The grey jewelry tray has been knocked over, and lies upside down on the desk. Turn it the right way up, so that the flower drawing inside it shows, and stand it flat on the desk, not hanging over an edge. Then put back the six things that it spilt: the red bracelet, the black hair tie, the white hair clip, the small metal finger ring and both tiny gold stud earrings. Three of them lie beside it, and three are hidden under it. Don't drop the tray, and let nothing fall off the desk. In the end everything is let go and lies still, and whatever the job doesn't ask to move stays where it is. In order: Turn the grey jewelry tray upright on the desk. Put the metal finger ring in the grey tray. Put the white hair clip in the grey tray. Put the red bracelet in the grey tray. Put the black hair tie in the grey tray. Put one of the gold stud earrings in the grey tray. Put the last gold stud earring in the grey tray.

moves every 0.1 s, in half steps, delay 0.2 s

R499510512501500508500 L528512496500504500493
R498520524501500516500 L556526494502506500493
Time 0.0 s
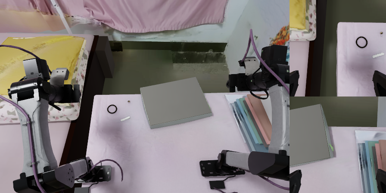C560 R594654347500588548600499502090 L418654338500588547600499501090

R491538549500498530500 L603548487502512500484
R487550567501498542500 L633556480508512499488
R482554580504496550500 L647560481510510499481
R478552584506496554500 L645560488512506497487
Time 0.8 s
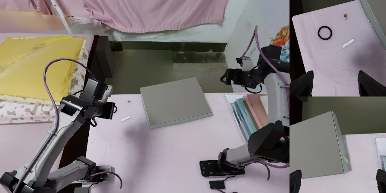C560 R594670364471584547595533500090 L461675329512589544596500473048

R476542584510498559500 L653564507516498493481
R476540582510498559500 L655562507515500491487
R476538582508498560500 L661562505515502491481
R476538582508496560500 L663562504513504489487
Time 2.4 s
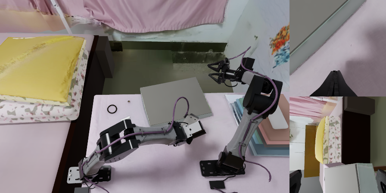C560 R589701406420528552534594502090 L548717320530584545584500445000

R490488503505494508500 L501500508
R490488503504494506500 L501500508
R492492503502494506500 L500500506
R494496502 L498502504
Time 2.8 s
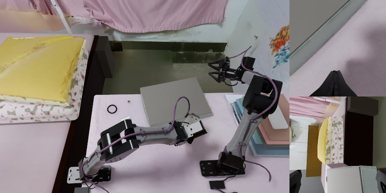C560 R589700406419526552532595504090 L549717321531583546584500445000

R496500500 L496504500
R498504496 L496504498
R498504496
R500504498
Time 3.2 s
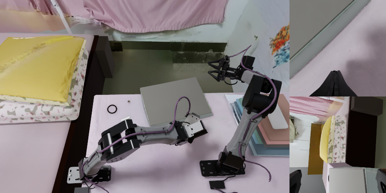C560 R588699407417524551531595506090 L548717322529583547584501446000

R500504498
R500504498
hold
hold
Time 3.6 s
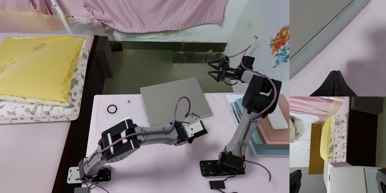C560 R588699406417524550530595504090 L548717321529583547584502446000

R500508502 L503518512
R498514504500500504500 L504536526
R497528508499500508500 L504546550
R495534510497498512500 L505546570
R493540511497498514500 L503524576499500492500
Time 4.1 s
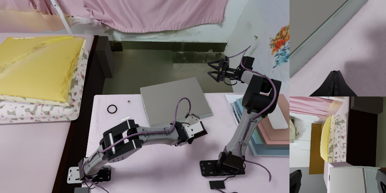C560 R588701407417523550529596504090 L548722323527584547583504445000

R491538511497496516500 L505502570499502490500
R491534513497496518500 L510488551499504488500
R491532511497496518500 L513484539499504490500
R493526511499496516500 L511488535499504490500
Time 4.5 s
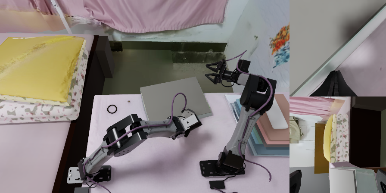C560 R586708409414518548522598501090 L546726333526584547584504446000

R495518510501498514500 L506492534499502492500
R497510508503498510500 L504496530500500494500
R496504506503498508500 L504496526500500494500
L505496516500500494500
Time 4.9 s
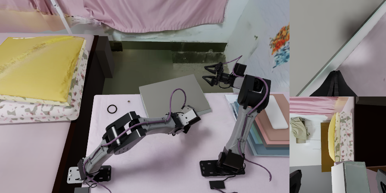C560 R586714410413513547514599499090 L546725337528584547584503445000

L505496508500500494500
L490476479500500494500
L474458450500500494500
L473458454500498494500
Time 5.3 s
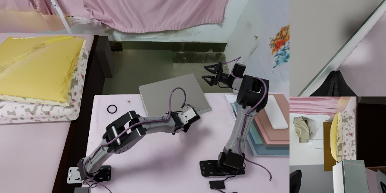C560 R585713411412511546512599500090 L546726337528584547583503445000

R500504498 L490446471501498490500
R500504498 L506450498503496486500
R500504498 L500466506501494490500
R500504498 L497472508501494492500
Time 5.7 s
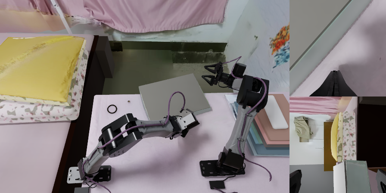C560 R585713411412510546512599501090 L543723330528584546582504443000

L497472508501494492500
L496474506501494492500
L498478506502496494500
L500490504
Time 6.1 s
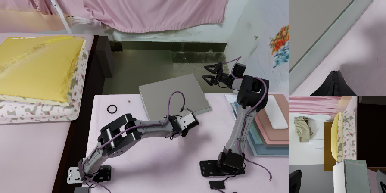C560 R585713411412510546512599500090 L543721331529584546583503444000

hold
L500504500
L500504500
hold
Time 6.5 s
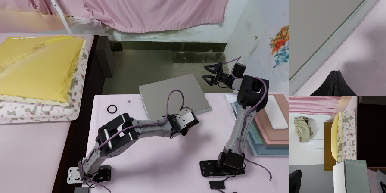C560 R585713411412510546512599500090 L543720331530583547584501445000

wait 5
L500504500
R487514509500498502500 L479488487496496502514
R473528516500494504500 L458474473492492503507
R457538519500492506500 L418444450484484505508
R447530520502490506500 L393412430478478504500
R447504510506490506500 L370406423474476504512
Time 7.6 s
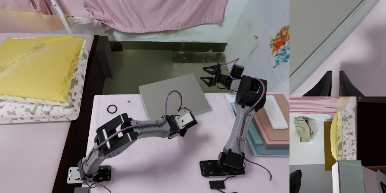C560 R582720411411510544510599497090 L537718329527585546585502448007

R450484502508492503500 L352422422469474508509
R455474487510492503500 L333458430465474513512
R454480473504492504500 L321484437461474517508
R462470475504494504500 L310498449461472517512
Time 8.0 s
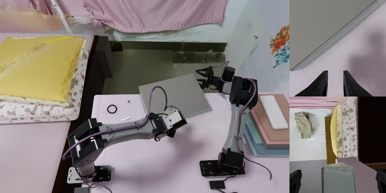C560 R573724410408508539507600497090 L518701320523588542591495459022

R468462474502496504500 L312496453461474515509
R479450483498496504500 L318494451461476513513
R487438491498498506500 L320494449461478513508
R496414502501500508500 L322496447461480513512
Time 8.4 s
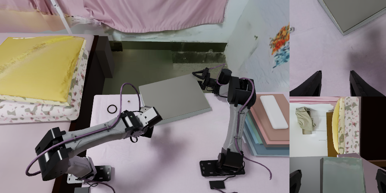C560 R567722405407506537505600498090 L488698317513594532597495477038

R499390508505502510500 L321498443459484515508
R497358510509504509500 L323496441457488513505
R493338511511504511500 L327496436455492513500
R486320503511506511493 L351496437457498509500
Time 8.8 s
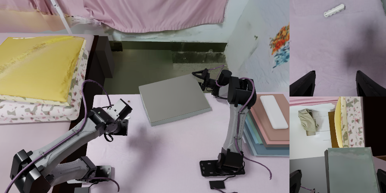C560 R567717404407503537500600491090 L459695315505598521600496497049

R480310499511506513493 L377496437460504507500
R471304490509508515491 L416498444466510502500
R465300484507508518495 L443494454474514498500
R454306477507508516491 L477494466482516495500
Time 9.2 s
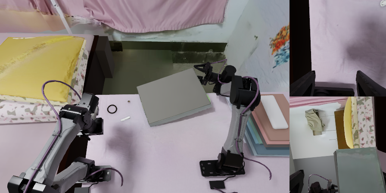C560 R564697403407498536494599491082 L434695311497600507599502510049

R446310472505508516493 L498492476486516495500
R436320469505506516489 L511492483489514493500
R430332469503506516492 L511492485491510493500
R426352471501504514486 L513492487491508493500
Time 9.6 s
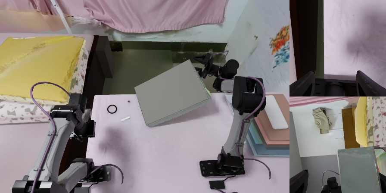C560 R554673398407493535489599492070 L430695308497600503600503507049

R426368473499504512490 L513492487492506495500
R436394479499504510485 L511494489494504494500
R447412484499506510489 L508496493496502496500
R465436488501508508484 L504498496
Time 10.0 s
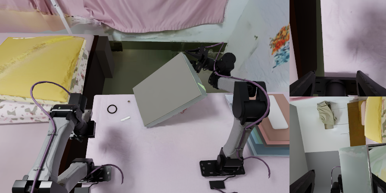C560 R540657392406489531486599491053 L431694307498600500600502504049

R481448493503508508489
R492456495505510508484
R498460494507510508489
R500460494508508505468
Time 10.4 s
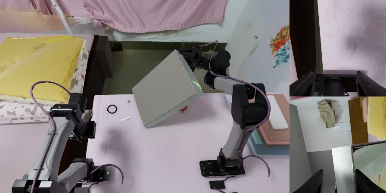C560 R535655391406489531484598488032 L431694306500600499600500503049

R500452494510508505473
R499454488510504503485
R499456488510502503485
R499456488510502503485
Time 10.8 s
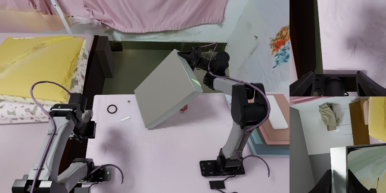C560 R535655392407488534483598487016 L431694306500600499600500503049

R499456488510502503490
R501458488510502503490
R503462492508504503490
R504476498506504504490
R504490504
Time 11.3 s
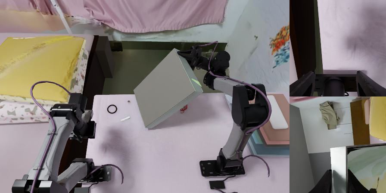C560 R534651390406487533483598491016 L431694306500600499600500503049

R503500508
R503504508
R502506506
R502506506
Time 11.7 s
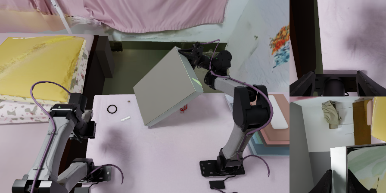C560 R534649390407485533482598493016 L431694306500600499600500503049

R500508504
R500508504
R500508504
R500508504
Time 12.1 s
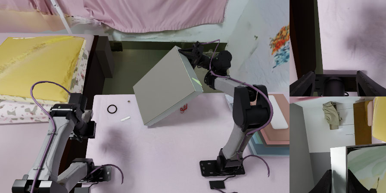C560 R535649390407484534481598493016 L431694307500600499600500503049

R500508502
R500508502
R502500498498504496490
R505492492500508494490
R509476483501516488490
R512450471505522486490
R515422459510526477490
R515418455512530471490
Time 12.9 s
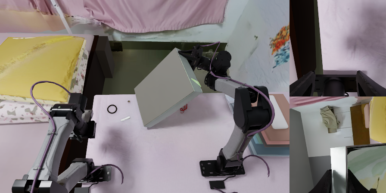C560 R536650390409489540484598490016 L431694307500600499600500503049

R509434451505530462490
R503450452501530454490
R494460450498528444490
R492462446498526438490
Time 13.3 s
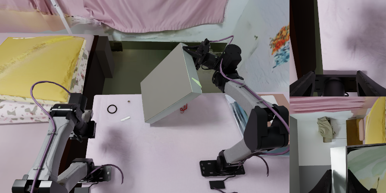C560 R537637382415499553497600497016 L431694307500600499600500503049

R487476437495518428490
R485490429492512420490
R482512423492502412490
R482528419491494408490
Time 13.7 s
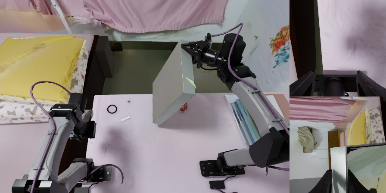C560 R533628376425523562526597496016 L431694307500600499600500503049

R479558427491488404490
R475584436489486403490
R471608438491482402490
R471614438495480404490
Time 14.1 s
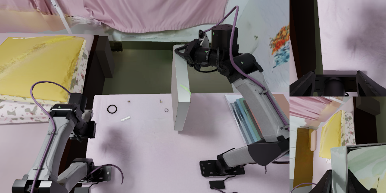C560 R525630366438552559563578497016 L431694307500600499600500503049

R467620436503476408490
R462622439510474411490
R451630433514470417490
R445642432516468419490
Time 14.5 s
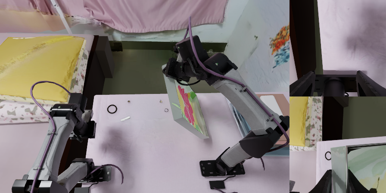C560 R514649355460576551590544506016 L431694307500600499600500503049

R436634420519462428490
R428616413522456440490
R423590399525448454490
R422576389525444464490
